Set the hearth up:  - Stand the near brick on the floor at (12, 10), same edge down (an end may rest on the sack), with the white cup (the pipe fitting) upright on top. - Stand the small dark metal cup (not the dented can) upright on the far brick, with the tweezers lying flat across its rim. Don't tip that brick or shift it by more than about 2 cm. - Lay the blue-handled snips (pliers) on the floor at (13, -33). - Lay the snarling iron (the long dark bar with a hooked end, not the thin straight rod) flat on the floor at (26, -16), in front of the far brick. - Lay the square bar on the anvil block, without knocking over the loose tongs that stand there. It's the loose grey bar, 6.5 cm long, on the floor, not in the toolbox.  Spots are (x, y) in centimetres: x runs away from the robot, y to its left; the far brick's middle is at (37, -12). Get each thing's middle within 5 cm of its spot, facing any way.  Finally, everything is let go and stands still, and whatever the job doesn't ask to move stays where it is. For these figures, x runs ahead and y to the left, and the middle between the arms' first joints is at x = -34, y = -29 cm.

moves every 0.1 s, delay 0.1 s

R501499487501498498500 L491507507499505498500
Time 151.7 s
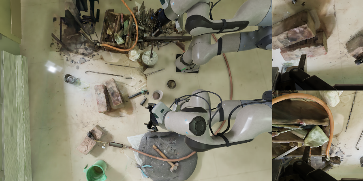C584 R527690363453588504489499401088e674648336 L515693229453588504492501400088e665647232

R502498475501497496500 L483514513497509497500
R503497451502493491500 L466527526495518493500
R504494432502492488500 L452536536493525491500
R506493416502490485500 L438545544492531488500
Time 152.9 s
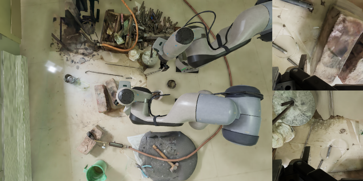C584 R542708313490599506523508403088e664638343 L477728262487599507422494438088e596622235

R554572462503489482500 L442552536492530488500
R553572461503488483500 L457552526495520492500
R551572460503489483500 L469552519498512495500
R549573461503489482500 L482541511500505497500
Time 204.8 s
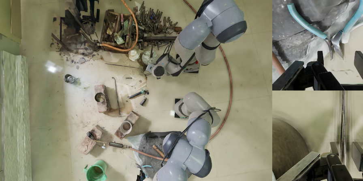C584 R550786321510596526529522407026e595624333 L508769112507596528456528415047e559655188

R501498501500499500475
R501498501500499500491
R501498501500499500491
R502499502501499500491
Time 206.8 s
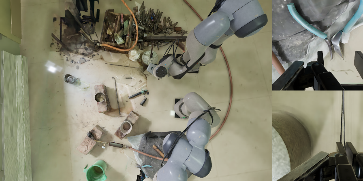C584 R550773317509596527530523407009e611621337 L508769112507596528456528415047e559655188

R497501500
R498501499
R499501499
R499502499
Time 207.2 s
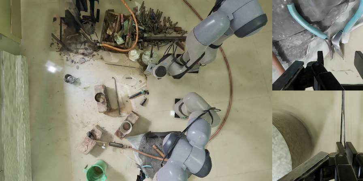C584 R549773318509596526530523407009e611621337 L508769112507596528456528415047e559655188

R500502499
R500502500
R500502500
hold
hold
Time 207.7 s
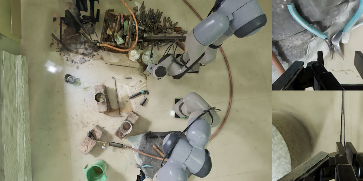C584 R549773317509596527530523407009e610621337 L508769112507596528456528415047e559655188

hold
hold
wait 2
R492491496500499500491
R484482492500497500491
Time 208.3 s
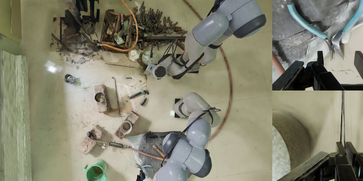C584 R549774317510596527530523407009e610621337 L508769112507596528456528415047e559655188

R471465486500493500491
R461451480500491501491
R452438476500488501491
R448428473500487502491
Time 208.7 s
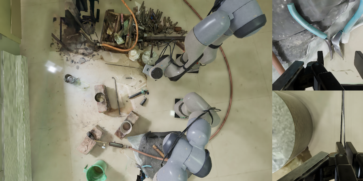C584 R542768314509596527535523409009e610621337 L508769112507596528456528415047e559655188

R443428471500486502491
R440432469500486502491
R433447466500483502491
R427462462500481501491
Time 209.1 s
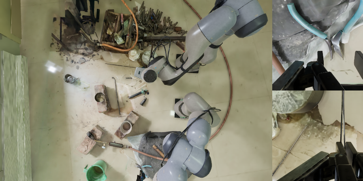C584 R522746304502596528548523416009e609621336 L508769112507596528456528415047e559655188

R420482459502480500491
R414497458503480500491
R409505458504480500491
R407507457504480501491
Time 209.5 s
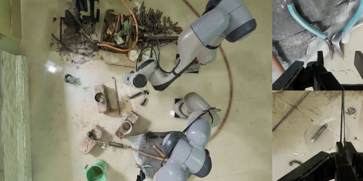C584 R501738293495597525563523426009e598624331 L508769112507596528456528415047e559655188

R406505456504479501491
R406502456504479502491
R406498456504479502491
R407497456503479503491
